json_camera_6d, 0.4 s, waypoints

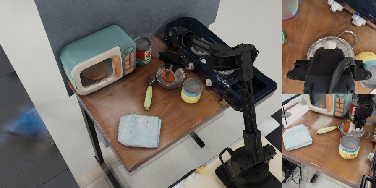R 107 -88 988, 2 59 81, 89 36 -28, 17. Camera 790, 0 -59 -81
{"arm": {"position": [0.107, -0.088, 0.988], "rotation": [0.460, -0.722, 0.517, 0.888, 0.363, -0.282], "gripper": 0.017}}

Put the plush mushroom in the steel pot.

{"arm": {"position": [0.108, -0.079, 0.998], "rotation": [0.459, -0.727, 0.510, 0.888, 0.363, -0.282], "gripper": 0.010}}
